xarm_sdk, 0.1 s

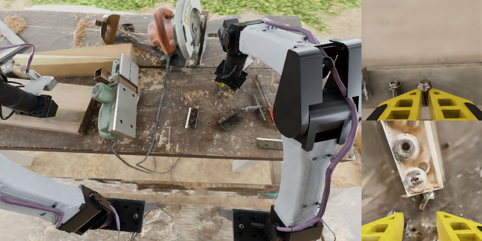R 445 -121 23, 10 -6 -99, -55 -84 -1, 31. L 287 473 60, 20 -1 -98, -6 -100 0, 6. Camera 52 3 556, 42 7 -91, 8 -100 -4
right.set_servo_cartesian([445.4, -121.5, 22.8, -179.5, -6.5, -33.3])
right.set_gripper_position(277)
left.set_servo_cartesian([286.5, 472.8, 59.6, 180.0, -11.8, -3.4])
left.set_gripper_position(53)

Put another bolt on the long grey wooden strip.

right.set_servo_cartesian([444.0, -129.4, 8.7, -180.5, -7.2, -34.2])
right.set_gripper_position(279)
left.set_servo_cartesian([287.4, 472.0, 47.2, 179.9, -12.3, -3.6])
left.set_gripper_position(0)
